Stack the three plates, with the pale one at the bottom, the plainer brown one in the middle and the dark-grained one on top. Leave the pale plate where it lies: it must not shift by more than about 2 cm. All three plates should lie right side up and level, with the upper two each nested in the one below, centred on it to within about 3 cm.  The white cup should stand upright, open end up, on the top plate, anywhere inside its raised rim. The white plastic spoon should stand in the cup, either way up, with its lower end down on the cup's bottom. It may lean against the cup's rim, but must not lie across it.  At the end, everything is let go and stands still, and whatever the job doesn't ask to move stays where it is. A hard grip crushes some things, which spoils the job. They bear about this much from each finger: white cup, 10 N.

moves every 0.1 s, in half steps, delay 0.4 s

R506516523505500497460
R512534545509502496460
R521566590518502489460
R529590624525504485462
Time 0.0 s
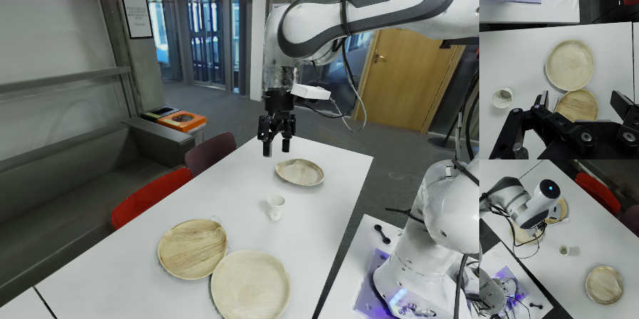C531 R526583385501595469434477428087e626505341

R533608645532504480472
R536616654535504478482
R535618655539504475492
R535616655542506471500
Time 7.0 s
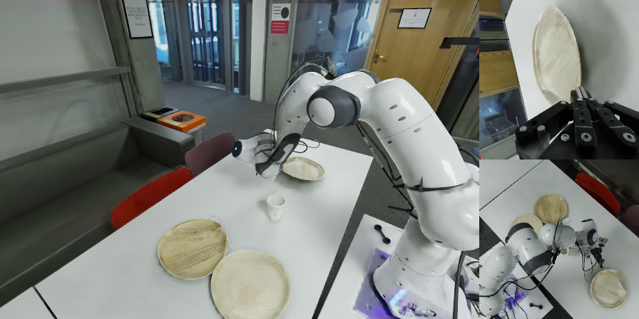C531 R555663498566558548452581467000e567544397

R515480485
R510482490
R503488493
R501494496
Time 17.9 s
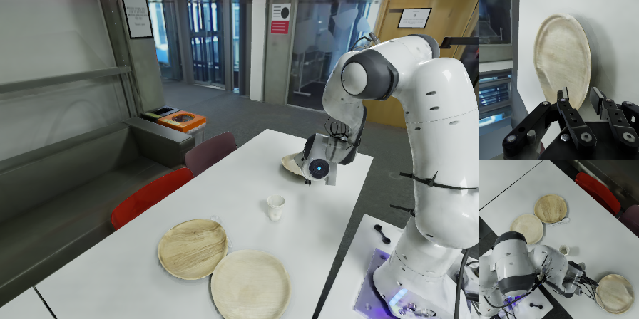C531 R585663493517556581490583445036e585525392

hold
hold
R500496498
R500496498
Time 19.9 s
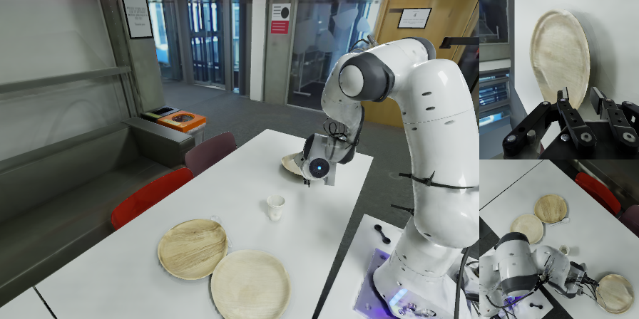C531 R584665494515558580489582444036e585526394

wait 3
R503520507
R505538515
R508552520
R507560526
R504558533
R500552541
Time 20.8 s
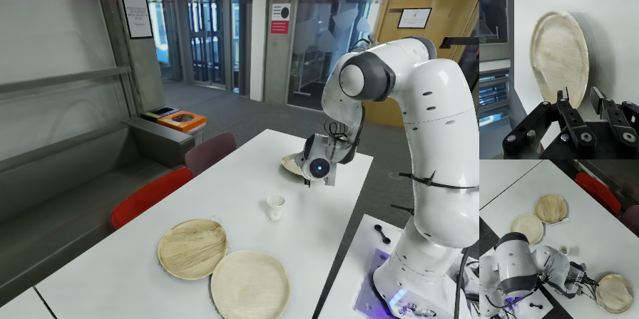C531 R585665493516558580489582443036e585527394

R498544542
R496538544
R497534538
R496532534
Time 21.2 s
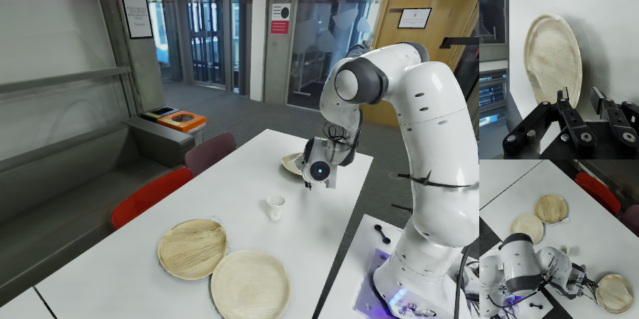C531 R587671495516559579490581442036e584530397

R495528526
R494526521
R493522517
R493520515
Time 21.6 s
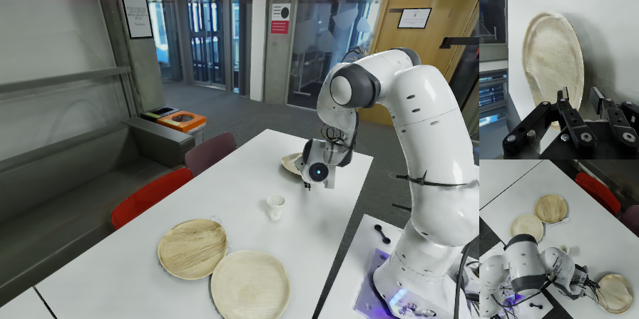C531 R587673498517558580490581443036e583533400

R493520513
R493520513
R494518511
R496514509
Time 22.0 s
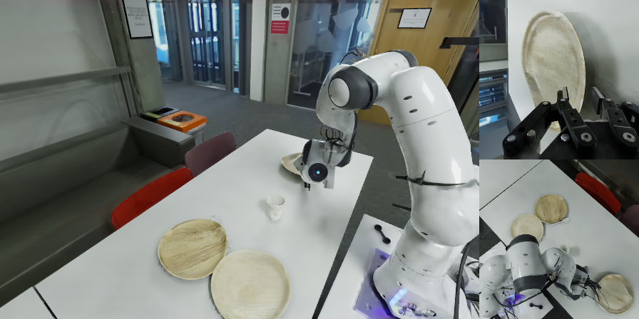C531 R587674499517558580490581443036e583535401

R499508506
hold
hold
hold
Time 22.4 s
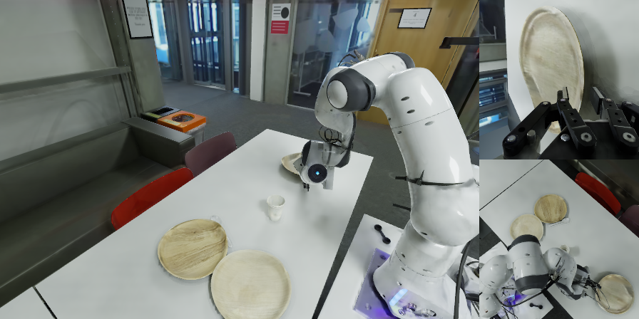C531 R586676501516558580489581443036e582536402

hold
hold
hold
hold
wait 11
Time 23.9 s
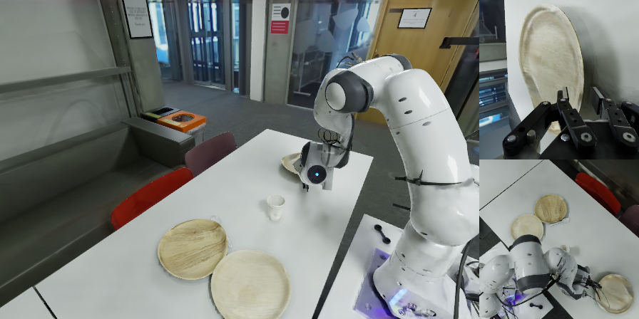C531 R587677501516557580489582444036e582537403

R500498500
R501500504
R501500506
R502502511
R502502511
R502502513
R498502512
R496502511
R494502511500498500464
R494502511500498500464
R496502511500498500468
R496502509500500500478
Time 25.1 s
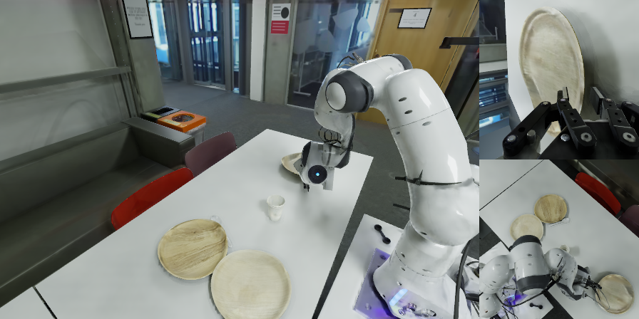C531 R587677502516557580489582444036e582537403

R498504508500500500487
R499506504
R500508498
R501510496
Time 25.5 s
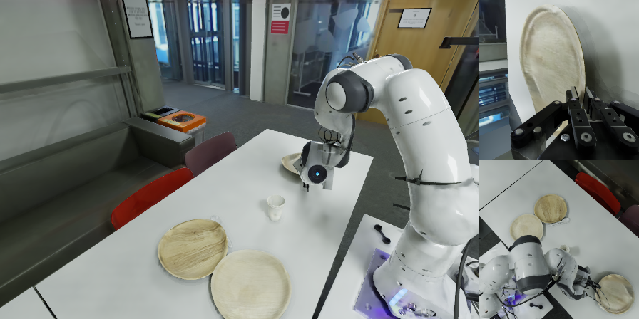C531 R587676502515557581489582444008e582537403

R501510496
R499508496
R499508496
R499506496
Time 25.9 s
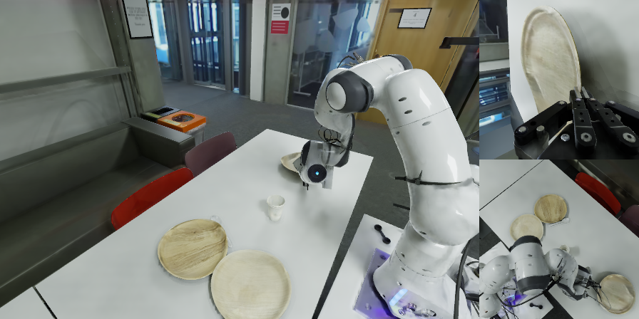C531 R587676503515557581489582445003e582537404

R499506496
R499504496
R499504496
R499502496
R499502496
R499502496
R499500496
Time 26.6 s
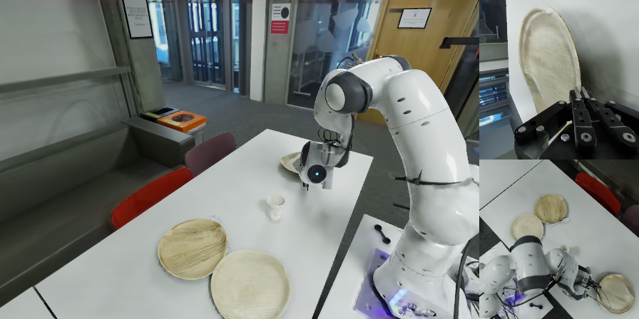C531 R587677503515557581489582444003e582537404

R499500496
R499500496
R499500496
R499500496
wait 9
R502480498
R502462498
R502432498
R504404501
R509390506
R511384508507500497497
R514408511509502498498
R516430513509502496498
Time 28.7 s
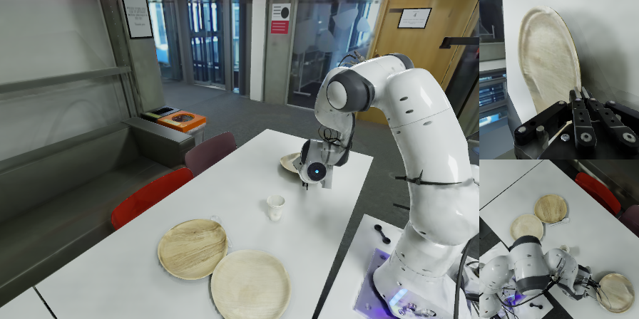C531 R585675502515559579488581442003e583536403

R518452514509502496498
R517462516511502496498
R517466520511502496498
R516464521511502496498
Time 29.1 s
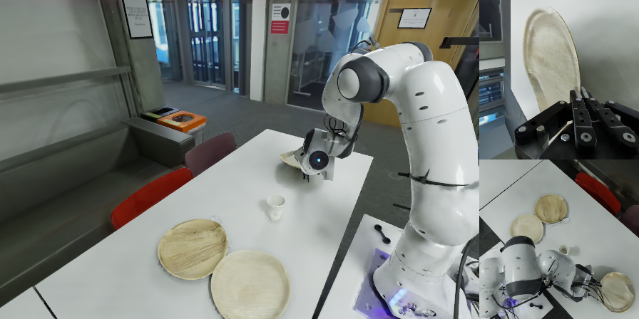C531 R585665501514561578488579440002e587529398

R512466521511502496498
R509472516509502498498
R505484507506500499498
R502494502
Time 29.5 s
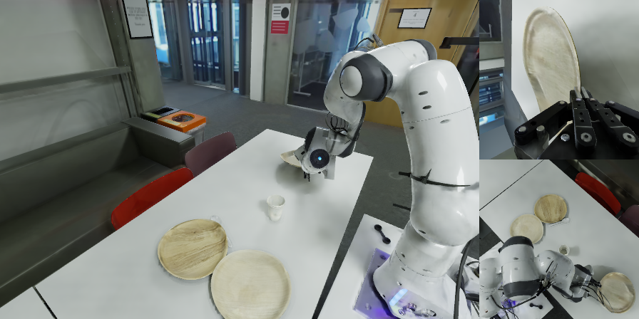C531 R586663501515561578489579440002e587527397

hold
hold
hold
hold
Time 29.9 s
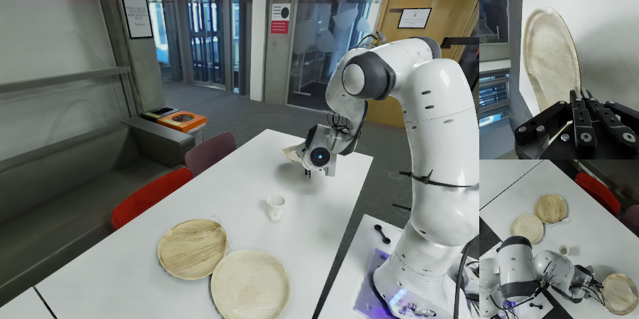C531 R587659503516558580489582443002e588526396

hold
R494482491
R489462482
R467444439500502500498
R450432399
R438430360500506500498
R431432338
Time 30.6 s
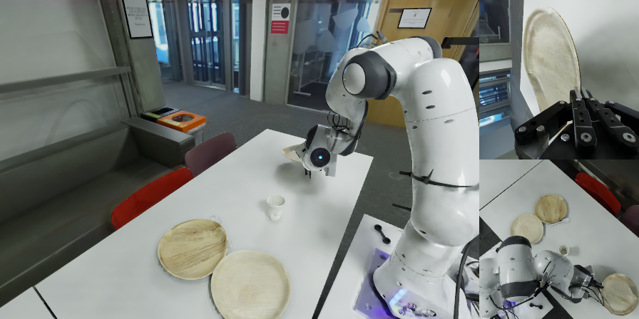C531 R586658502515557581489582444002e589524393

R433440328500506502498
R436446327500508502498
R438454327500508500498
R435460331500508500498
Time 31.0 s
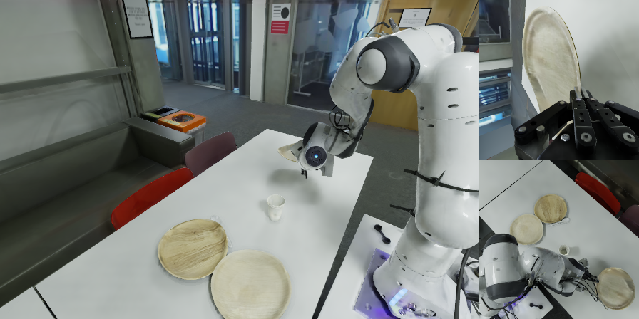C531 R577651490516557580488582444002e591518385

R433468332500508500498
R432472336500508500498
R429478340500508502498
R427480341500508502498
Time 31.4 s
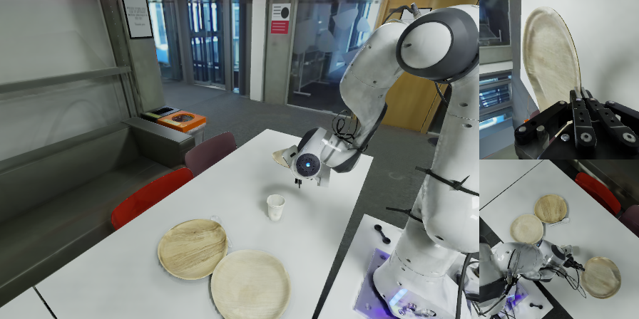C531 R565645464518558580486582444002e597510370

R422484344502508502498
R420488346502508502498
R416492345500508502498
R410496346499508504498
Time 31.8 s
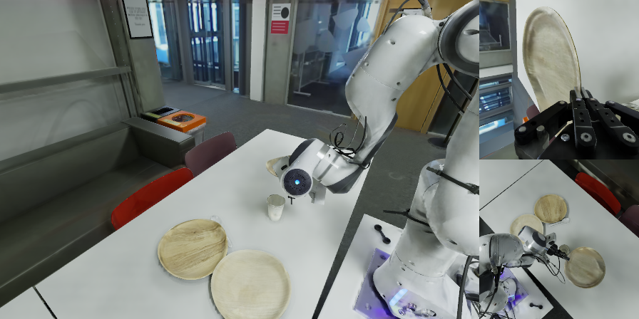C531 R553643435522558579483582445002e600507358

R404500345499510504498
R400508344499510504498
R396520341499512504498
R395528339499512504498
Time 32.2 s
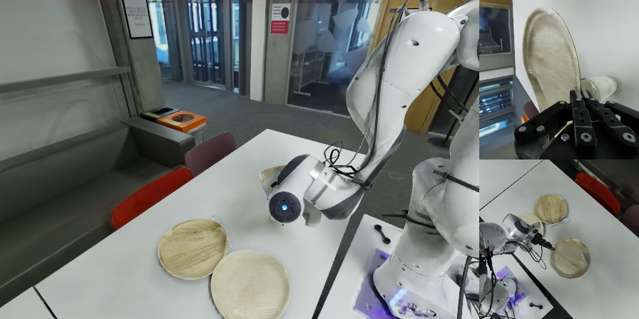C531 R543640410524557579482582446002e598507352

R395536337499514504498
R394542333499514504498
R394550333499516504498
R396558331498516502498
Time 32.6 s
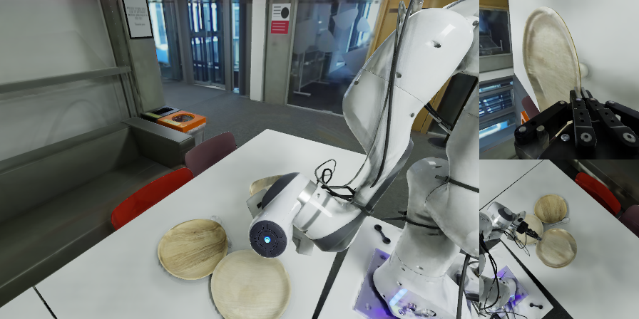C531 R533639390524557578480582446002e592508347

R398570334498516502498
R399580336498516502498
R407590348498514502498
R413594359498514500498
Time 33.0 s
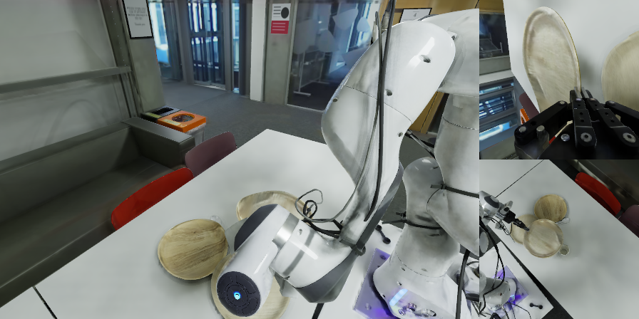C531 R520642366525557578477582447002e579514342

R431598391498514500498
R447602418498514500498
R463594450498514502498
R473584470498512502498
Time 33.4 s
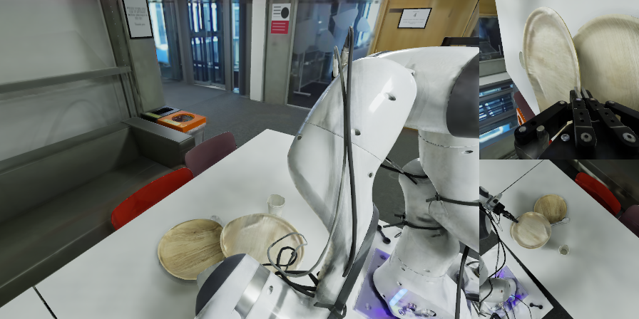C531 R507651341527557577476582448002e562527335

R479566484500510502498
R480552488499508504498
R480536488499506504498
R480526488499506506498
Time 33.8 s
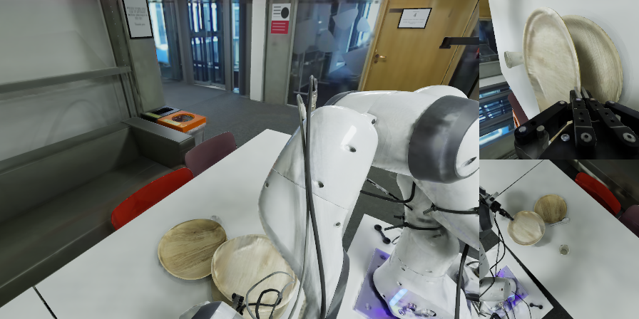C531 R503663333529557577475582448002e553538330

R480520488499506506518
R482516490499506506518
R483516491499504506515
R483516491499504504506
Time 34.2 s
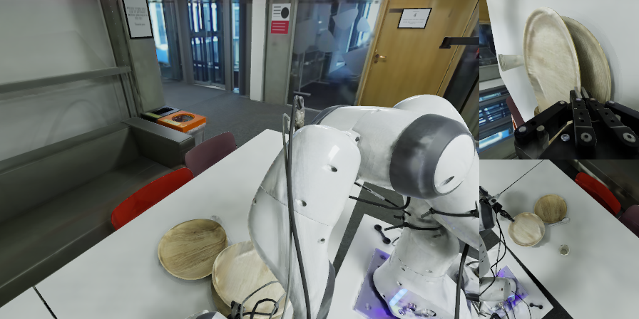C531 R503667332531556577475582449002e550543329

R487516491
R491514494
R495510495
R498504498
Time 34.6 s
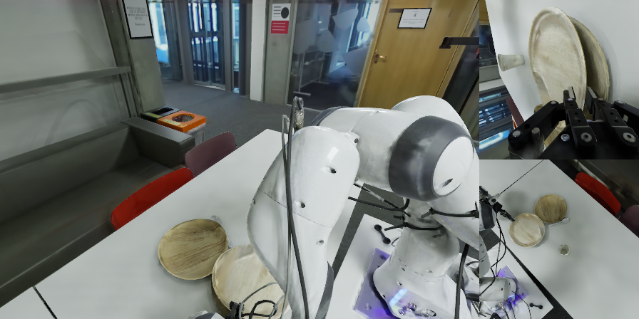C531 R502667332531557576474582449020e550543329

hold
hold
R504498499
R504498501
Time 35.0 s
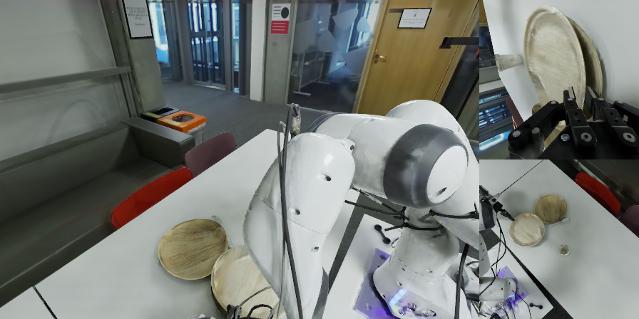C531 R500670331531557576473582450020e549545328

R504498501
hold
hold
hold
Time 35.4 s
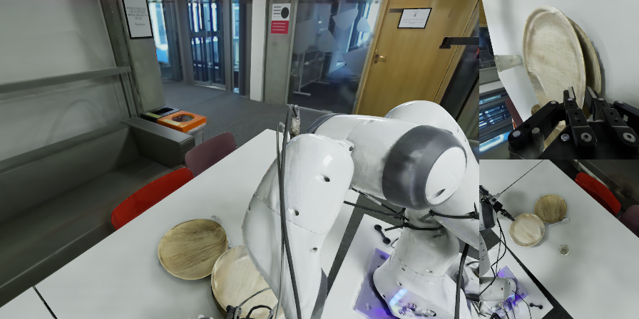C531 R500670331531557576472582450020e549546328

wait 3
R494480480
R485464460
R450442452498498500500
R420426452498494498500
R385440504499490496516
R365462557500488492516
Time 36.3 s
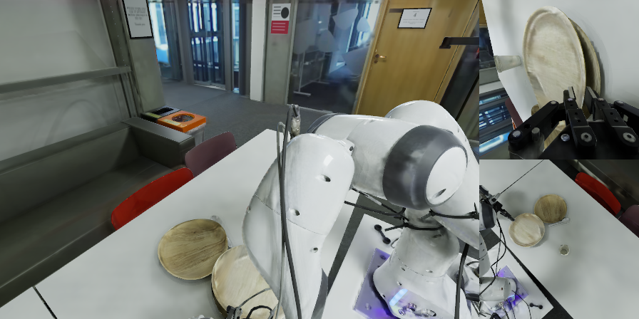C531 R500669330531558575472581449020e549545327

R352484602502486490512
R345500625502484490500
R345510625502484490500
R345514619500484492500
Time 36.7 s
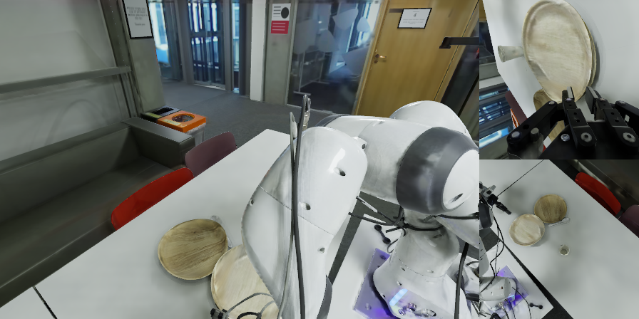C531 R489659325528559576473580447028e550546326

R367532599499484494500
R390550585499486494500
R429568560499488496500
R456578540501492496500
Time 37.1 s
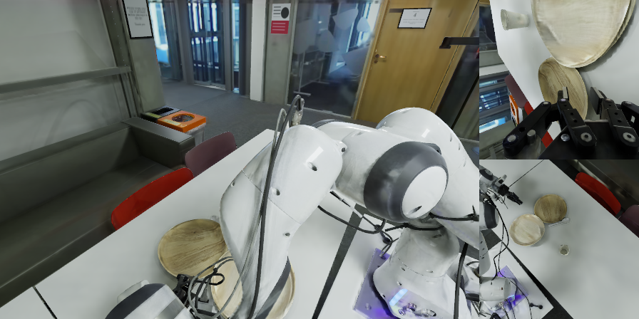C531 R466655345524557578480582446036e545552329

R473560523501494496500
R479540514
R478522510
R478512510
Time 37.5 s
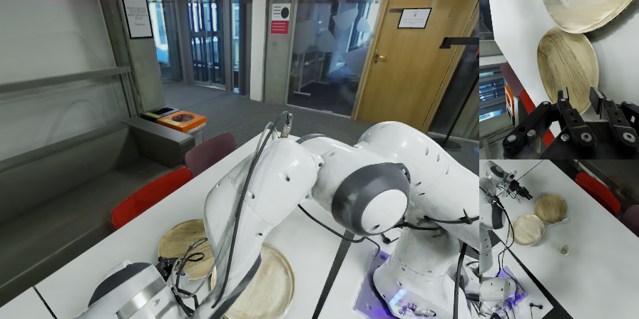C531 R456659355521558579484582445036e541560332

R480510510
R484512511
R488514510
R493512507
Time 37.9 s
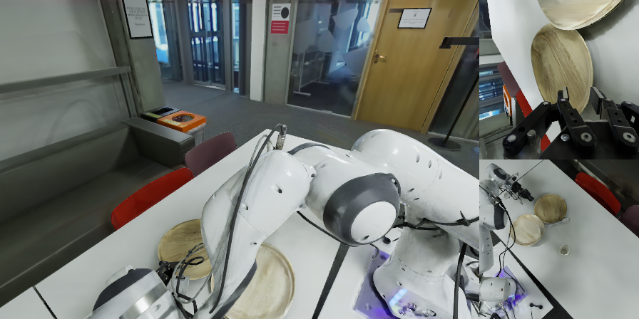C531 R455664356521557579485582445036e540564332

R495508505
R498504502
hold
R501498496
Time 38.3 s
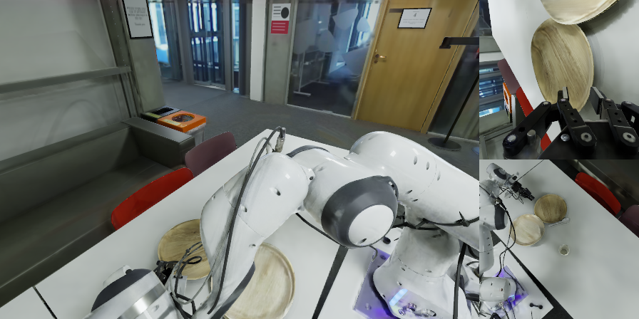C531 R453665357520557580486582445036e539566332

R501498496
R502498498
hold
hold
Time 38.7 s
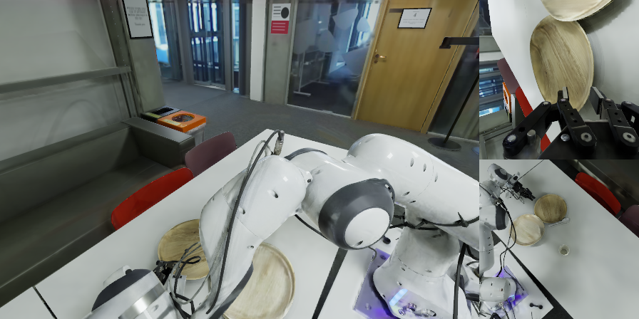C531 R453666358520557580487582445036e539567333

hold
R504518511
R504538521
R505550525
R505554529
R507546528
R505536527
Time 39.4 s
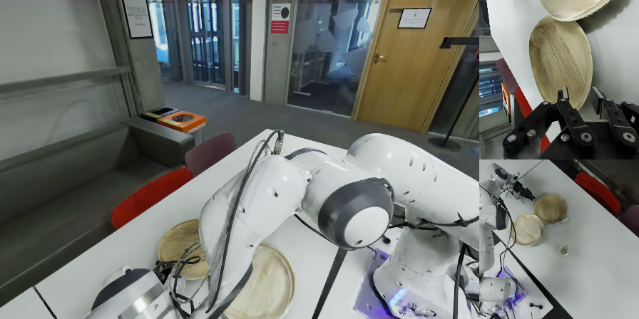C531 R453667358520557579487582444036e539568333

R505524525
R505518525
R506514523
R506512520
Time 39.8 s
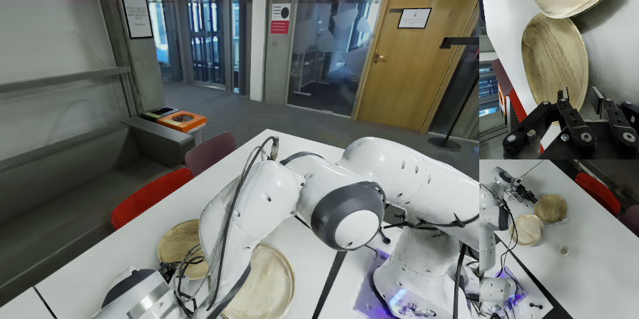C531 R453674362521558579488582443036e538571335

R507508516
R506506509503500505500
R505504507503500505500
R505502505503502505500
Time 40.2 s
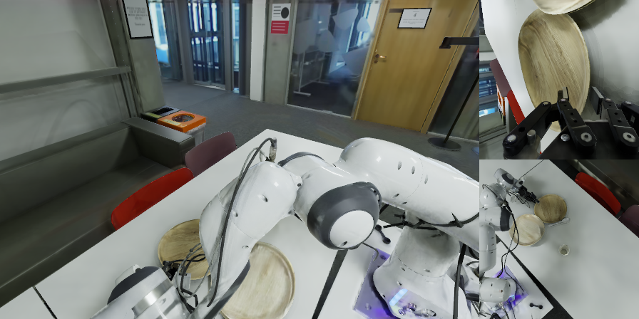C531 R454677365521558579488581443036e537572336

R505500505503502505464
R505500505503502505464
R505500505503502505468
R506498501504500503478
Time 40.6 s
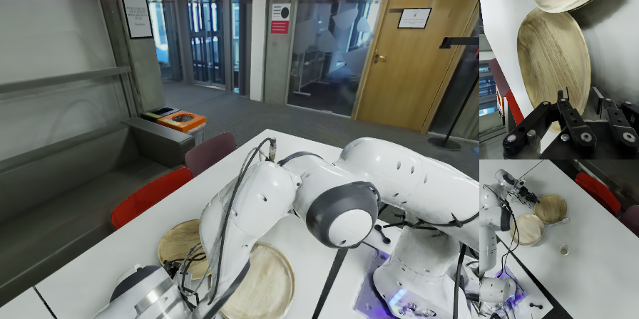C531 R454677366521558579489581443036e537572337

R504494499502500502488
R503492496
R501490496
R500492498
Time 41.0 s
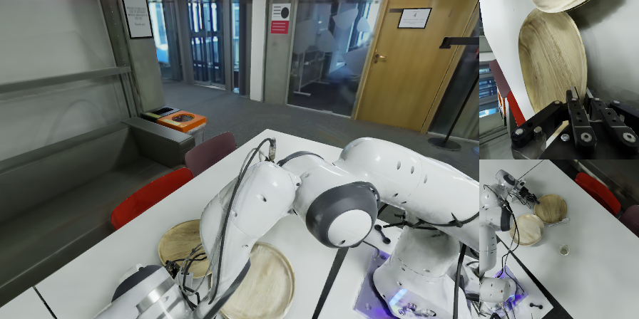C531 R454678367520558579487582444008e537572337

R500496500
hold
hold
hold
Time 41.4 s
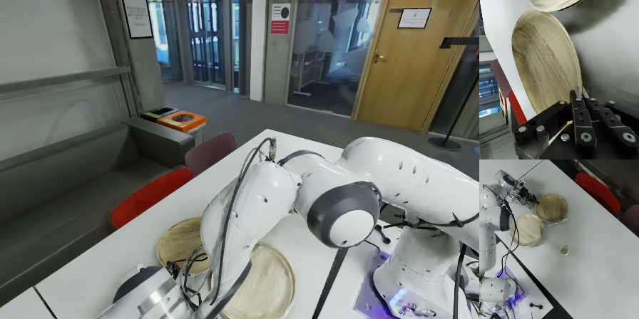C531 R454677366519557580486582444002e538571336

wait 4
R491500506
R479498512
R472480517
R468466516
R475446512
R484430507
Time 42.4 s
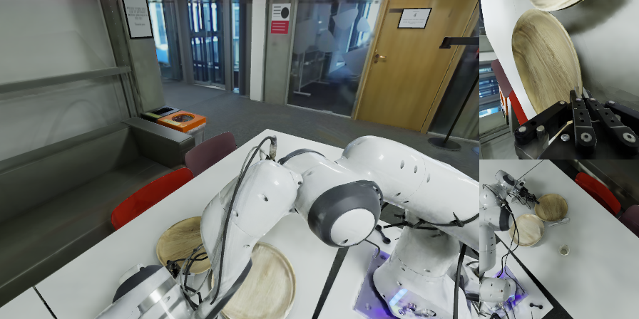C531 R454677367520557580486582445002e538570336

R495422503
R504420503499500494498
R511442504502500492498
R516466503502502492498
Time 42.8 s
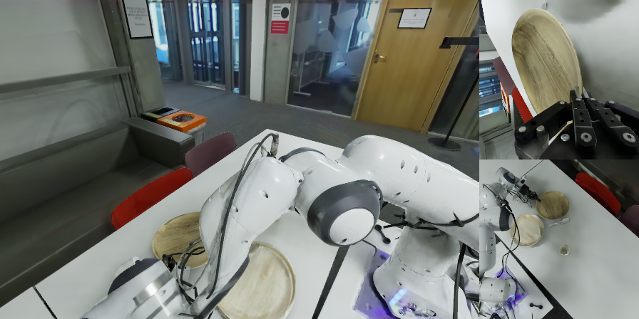C531 R450672369518558580484582444002e538569337

R518484503502502492498
R516492503502502492498
R514494503502500492498
R512492502502500492498
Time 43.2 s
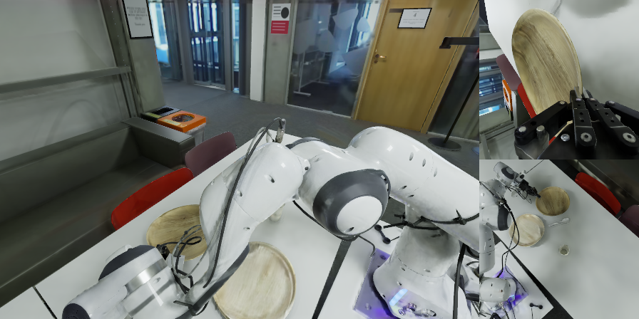C531 R448662369517558579484581444002e539564337

R510492502
R506494499
R502496498
hold
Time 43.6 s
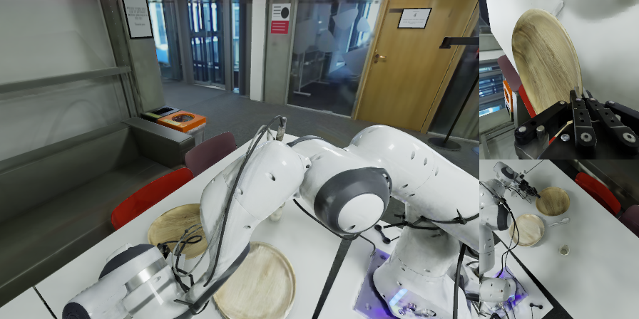C531 R450662369519558580485582444002e539563337

hold
hold
hold
hold
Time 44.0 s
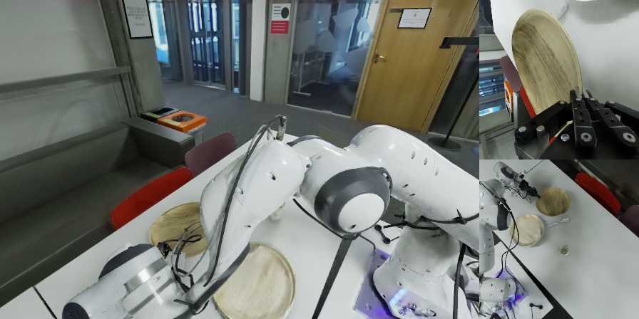C531 R450661369520557580487582445002e540562337

R509482496500504502498
R516464489
R559468458499516504498
R599478432499526506498
R632494409502538509498
R648500400506544509498
R652504399508546510498
R649504403508548510498
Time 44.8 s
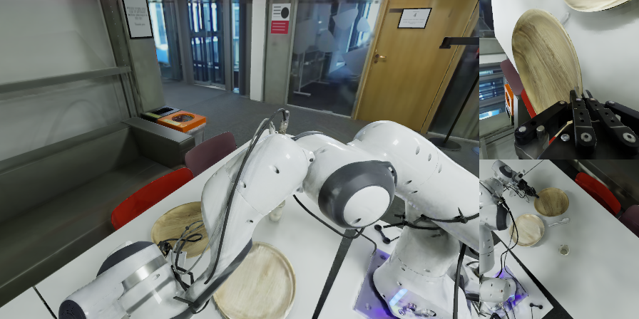C531 R456658365525558577484581444002e541559336

R639506413508544512498
R627506423508538512498
R592528446508530510498
R561548467507522507498
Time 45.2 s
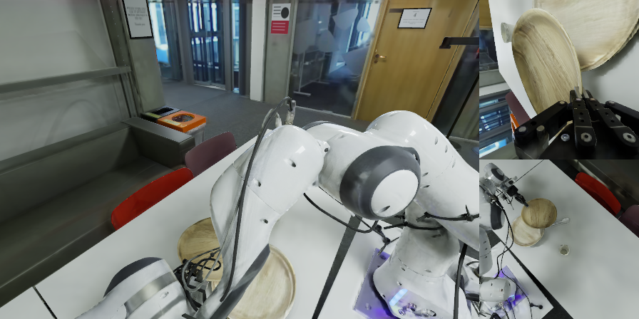C531 R476659350539558571472581449002e544553333

R531560488505514507498
R509566496503508507498
R494564497502506509498
R488558498502506509498
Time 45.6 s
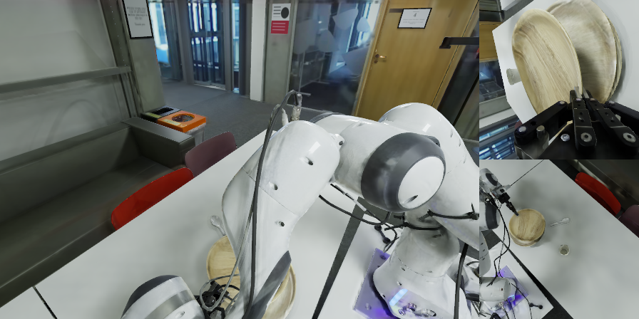C531 R494661338550558564462582457002e547548331

R484544499502504509498
R482532499500504508498
R478526498500504508518
R478522498500504508518
